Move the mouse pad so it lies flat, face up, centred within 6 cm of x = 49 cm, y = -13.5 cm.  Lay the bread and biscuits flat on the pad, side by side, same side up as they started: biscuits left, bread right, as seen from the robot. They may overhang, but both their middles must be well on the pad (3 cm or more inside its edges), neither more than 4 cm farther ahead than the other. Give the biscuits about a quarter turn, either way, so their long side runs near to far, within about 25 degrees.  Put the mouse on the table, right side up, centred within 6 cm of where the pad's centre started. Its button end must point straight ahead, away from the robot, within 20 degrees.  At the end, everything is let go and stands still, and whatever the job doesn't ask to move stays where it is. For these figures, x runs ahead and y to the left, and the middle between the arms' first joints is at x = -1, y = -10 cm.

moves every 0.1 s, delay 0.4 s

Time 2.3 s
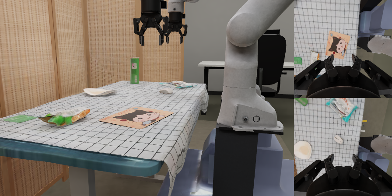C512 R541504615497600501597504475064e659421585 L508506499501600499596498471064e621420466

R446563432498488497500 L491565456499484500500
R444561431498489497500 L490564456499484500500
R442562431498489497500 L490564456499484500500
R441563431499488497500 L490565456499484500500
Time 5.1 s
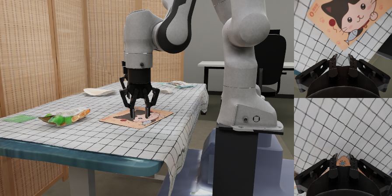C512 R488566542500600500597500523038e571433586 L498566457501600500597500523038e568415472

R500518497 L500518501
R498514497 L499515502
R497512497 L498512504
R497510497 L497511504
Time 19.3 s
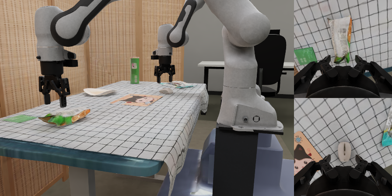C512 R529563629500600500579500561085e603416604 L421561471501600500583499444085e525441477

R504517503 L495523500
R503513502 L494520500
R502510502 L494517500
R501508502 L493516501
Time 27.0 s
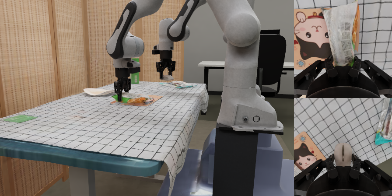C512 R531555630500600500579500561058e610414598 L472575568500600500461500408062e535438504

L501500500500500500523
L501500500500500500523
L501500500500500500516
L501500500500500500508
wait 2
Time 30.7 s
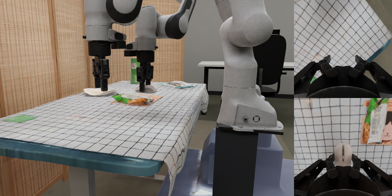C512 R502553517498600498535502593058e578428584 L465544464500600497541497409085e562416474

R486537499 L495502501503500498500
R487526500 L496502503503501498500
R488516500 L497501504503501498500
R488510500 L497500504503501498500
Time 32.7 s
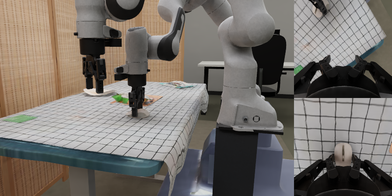C512 R494575500500600500527500596058e560448574 L463543446500600500553500415085e560417470

R501499499500500500519
R501496498499500500510
R500495498
R501495498
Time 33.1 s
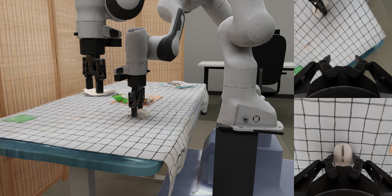C512 R494575500500600500527500596066e560448574 L463543446500600500553500415085e560417470

R502496499
R503496499
R503497500
R502497501
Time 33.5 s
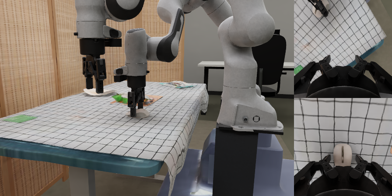C512 R494576500500600500528500596085e560449574 L463543446500600500553500415085e560417470

R502497502
R501498502
R502488503 L506501515501500499460
R502479503 L511503530501500499460
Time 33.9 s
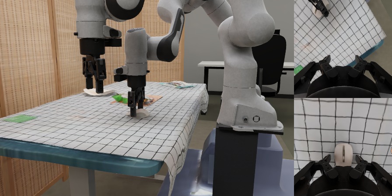C512 R494576499500600500527500596085e560449574 L463543446500600500553500415085e560417470

R504458504 L520504553502500499460
R505440507 L526505571503499499460
R514433527502505497500 L531505586503499499460
R522432546503510495500 L534505592504498499460
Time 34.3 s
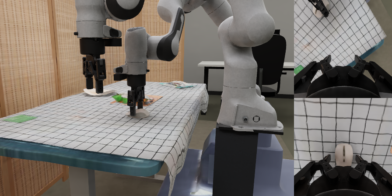C512 R493575499500600500527500596085e560449574 L463542446500600500552500415081e560417470

R533454572504517493460 L534505593503498500460
R541476590504521492460 L534506591503497501463
R547495600504524491460 L533506589503497501472
R550504602504526491460 L533506589504497501480
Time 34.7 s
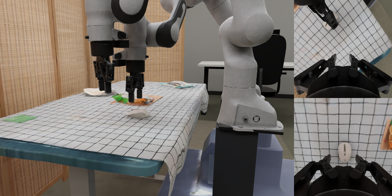C512 R492561498499600497530503595085e564442576 L468544464503600503551502414046e564416474

R549505599503527492460 L532506589504497501489
R547503595502528493460 L531507589504497501500
R545501593502528494460 L530507589504497501500
R543500593502528495462 L530508589504498500500
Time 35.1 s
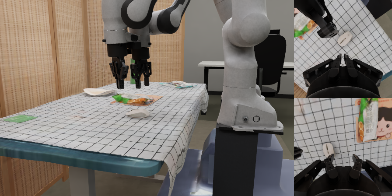C512 R499550519506600499548498588064e577429585 L478546493505600507551504414011e570414479

R542500592502527495471 L529509590504498500500
R541500591502526495479 L527511591504497500499
R541501590502526495488 L525512594504497499499
R541501589501526495500 L524513596504497499499
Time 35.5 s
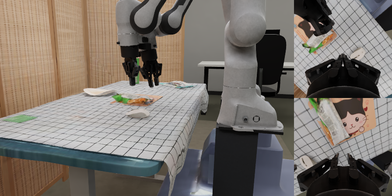C512 R512552549517599498570489570029e589421592 L488547521506599512551507414001e573414483

R541500588501526494500 L523513599505497498499
R541500587500526493500 L522514600505497498499
R541500586500526492500 L522515601505497498499
R541500585500526492499 L522515601505498498499
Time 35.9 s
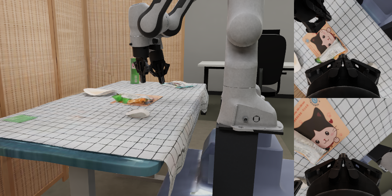C512 R523554578522597495587483546001e600416594 L499548547506599515551510414001e573414488

R540500586500526492499 L522516601505498498499
R539500587501525491499 L522517602505498498499
R539501588501526490499 L521518602504498498499
R537502588501526490499 L522519603504498498499
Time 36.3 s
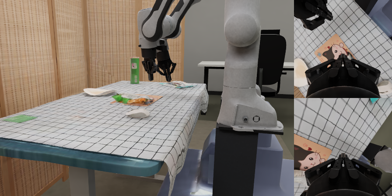C512 R536555610526596489596476515001e606415599 L509549578508598520552514415001e566418496

R533505589500527489499 L521519604504498498499
R531507590500527489499 L520520604504498499499
R531509592499527488499 L520521604504498499499
R531510593499527488499 L520522603504498499499
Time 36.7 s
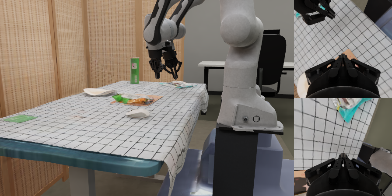C512 R548555637527595482595471488001e607415605 L519550605510596525552516416001e558424507

R531510595499527488499 L521523603503498499499
R531511596499527487499 L521524603502498499499
R530511593499526487499 L520523600502498499499
R529511591499525488499 L520523598
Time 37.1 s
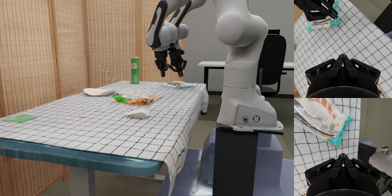C512 R559556663527593475586465462001e605417615 L528552634512595530552520417001e554434520

R523511577498521489499 L515523586501498500499
R517510565498518491499 L511523575501498501499
R506509541497512493499 L504521552
R498507522497507495499 L497519532500498502499
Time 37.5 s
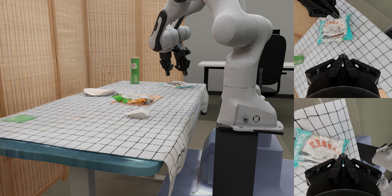C512 R569556687526591469571460442001e601423627 L536553658514593534553522418001e554447534

R494505509497503496499 L494517517499498503499
R494503503498502497499 L493514509498498503499
R495501501498501498499 L496512506498498503499
R495501500498501498499 L498511505498499503499
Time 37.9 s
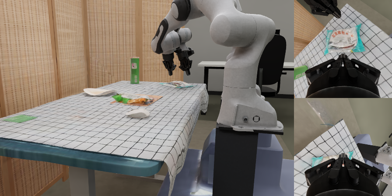C512 R577558707526590465555456429001e597431639 L542555679516592537553523419001e557463546

R496501501 L500510505499499503499
R497502501 L501507504
R499502502 L500503503
R501502501
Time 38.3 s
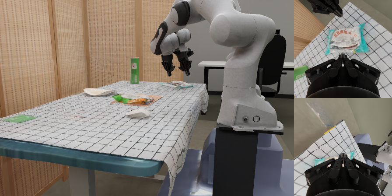C512 R576559709527589463553455428001e596433642 L541557682515592537554523419001e557469548

R502500501 L497498500
R502499500 L498498499
R502498500 L499499498
L501499498
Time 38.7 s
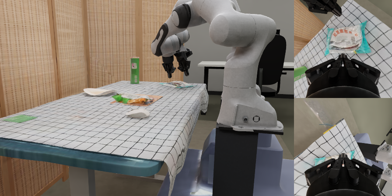C512 R575559709528588462552453429001e595434642 L541560683513592536554524419001e559471549

L501500498
L501500498
L501500498
L501500498
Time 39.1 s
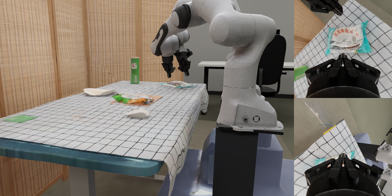C512 R575560710528588462552453428001e595435643 L540559684512592536554524420001e559472549

L501500498
L501500498
L501500498
L501500498
L501499498
L501499498
L500498498
L500498499
R500501498 L501497499
R500501498 L501498500
hold
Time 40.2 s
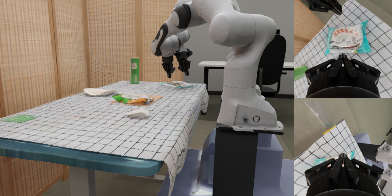C512 R575559710528588462552453428001e595434643 L541560683513592536554524419001e559472549

hold
hold
hold
hold
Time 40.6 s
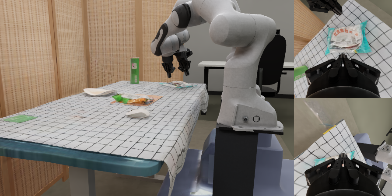C512 R575559710528588462552453429001e595434642 L541559683513592536554524419001e558471549

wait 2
R500511501 L500509502
R500521502 L500518503
R499529504 L500526505
R498534506 L499530507
R498535508 L499531508
R498527508 L498522510
R496523507 L498518512
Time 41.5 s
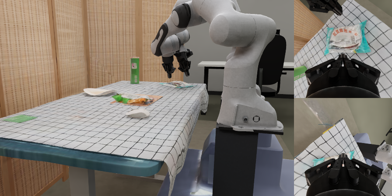C512 R576560709528588461552452429001e594435643 L541561682513593535554523419001e558471549

R495520507 L498513513
R494517508 L499510513
R494517508 L500511513
R495517508 L500512513
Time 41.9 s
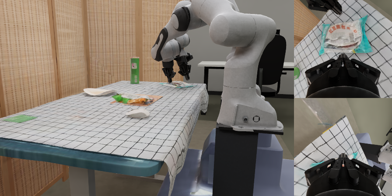C512 R576567708528588461552452429001e593437645 L541568681514593534555522419001e558475550

R495515508 L500511512
R495515508 L499511512
R495515508 L499511512
R495515508 L498510512
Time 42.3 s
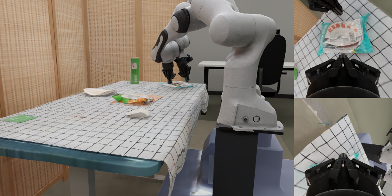C512 R576570708528588461552452429001e592438646 L542570682514593535555522419001e558476550

R495516508 L498510511502501502499
R496515508 L498509511502501502499
R496513508 L498507511502501502499
R496512509 L498506511502501502499
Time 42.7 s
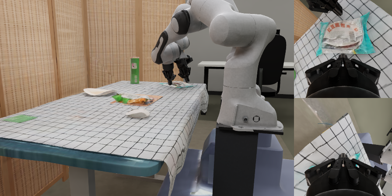C512 R576571708528588461552452429001e592439646 L542572682514593535555522419001e558478551

R495510509 L498505511502501502499
R495510509 L499505511502501502499
R496509508 L498504510
R497507506 L497500509
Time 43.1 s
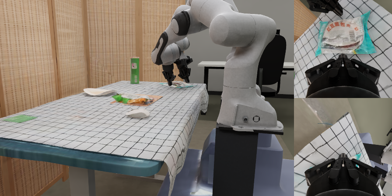C512 R576573708528588461552452429001e591440647 L542573682514593535555522419001e558479551

R500500500 L500500500500500500499
R500500500
hold
hold
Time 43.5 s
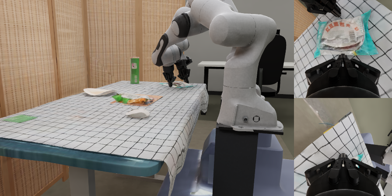C512 R575575709528588462552453429001e591441647 L543575683514593535554522419001e559481552

R498499498 L502500501
R494500495 L505500505
R491500493 L508499508
R487500490 L510499511
R483500487 L512499512
R479500485 L512499513
R479501483 L513499515e512523507
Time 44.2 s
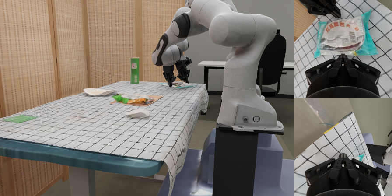C512 R575575710528588462552453429001e590442648 L543575683514593535554522419001e559481552

R480501482 L516499518
R481501481 L515499518
R478501478 L517498519
R477498478 L517495518502498499499
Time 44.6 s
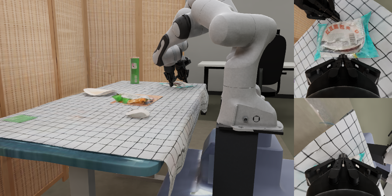C512 R572575709528588462553453429001e590442648 L545575685514593535553522418001e560483552

R477495478 L517493517503498498499e510514504
R477490478 L518487517503498498499
R477485477 L518482516504498498499
R475471472499499500499 L516469511504497498499
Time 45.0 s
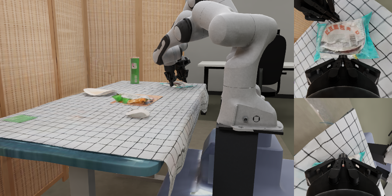C512 R571575709528588462553453429001e590442648 L545575686514594532552520417001e562487553

R474458468 L515455506503497498499
R468459456498497499499 L509456492503495497499
R463465442497495499499 L505462478503493497499
R468475442497496498499 L509472478502494496499
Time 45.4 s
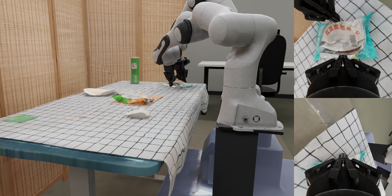C512 R571575709528589463552454428001e590442647 L544575686513594532552521417001e562488554

R468483435496495498499 L509478470502494496499
R477486441496496498499 L516481477502495496499
R475487438496496498499 L514482473503494496499
R471487435496495499499 L511482468503493496499
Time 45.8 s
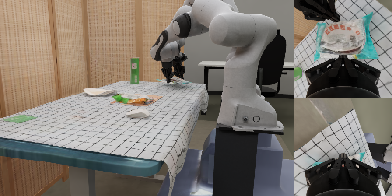C512 R565568708527590466555457429001e590438644 L539569685511594533555523419001e560482552

R466486431497494499499 L506481463504492496499
R470486437498494499499 L509481469504493495499
R470486436498494499499 L508480468504492495499
R470486436498494499499 L508480467504492495499
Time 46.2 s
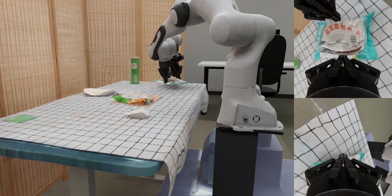C512 R559568699530589467558455432001e588436640 L533568675508594533558522422001e556469547

R469487433498493500499 L506480465504492496499
R474487441499495500499 L510481473504493496499
R473487439499494500499 L508481472504493496499
R472487438499494499499 L507481471504492496499
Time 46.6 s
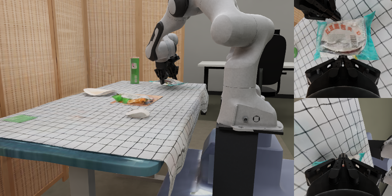C512 R551567689533589468562454436001e586434636 L527568663506594533563522425001e553460542

R470488435499494499499 L504481468505492496499
R475488442499495499499 L507481475505493497499
R475488441500495499499 L506481475505494497499
R474488440500495499499 L506481474505494497499
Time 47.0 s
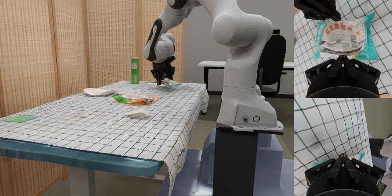C512 R544567680534589469565454440001e585433633 L522568653505594533567521429001e551453537

R472488437500494500499 L503481471505493497499
R477489444500495500499 L506481478505494497499
R476489443500495500499 L505481477505494497499
R476489442500494500499 L504481477505494498499
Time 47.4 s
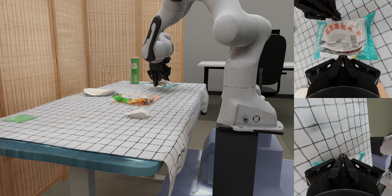C512 R537567670536588471569453444001e583432629 L516568642503594533572521434001e549447532

R473489438500494499499 L501481473505493498499
R477489444500495499499 L504481480505494498499
R476489443500495499499 L502481480505494498499
R474490443500494499499 L500481479505494499499
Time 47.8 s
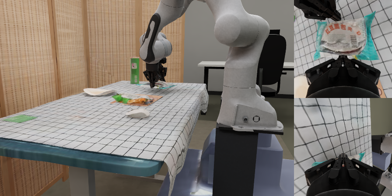C512 R529567659538589473572453449001e580432625 L510568630501594534576521439001e548442526

R472490440499494499499 L497481476505493499499
R476491447499495499499 L500481483505494499499
R475492445499494498499 L499482481505494499499
R474493444499494498499 L497483480504493499499
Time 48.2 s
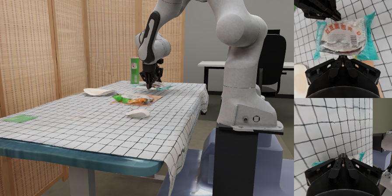C512 R522566649539589476575454453001e578432622 L505568619500594534580520443001e546439520

R472494441499493497499 L495484477504493499499
R477495447499495497499 L498484483504494500499
R477494446499494497499 L497483483504494500499
R476494445499494496499 L497483482505493500499
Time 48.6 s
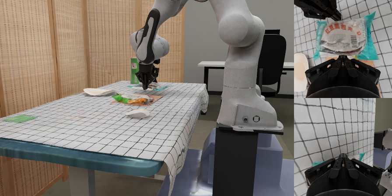C512 R515566640539589479579455457001e576432619 L499567608498594534583520448001e545436515

R474494441499493496499 L494483479505493500499
R478494447499494496499 L497483485504494500499
R479499448499495496499 L497488486504495500499
R482502452500495496499 L499491491504495500499
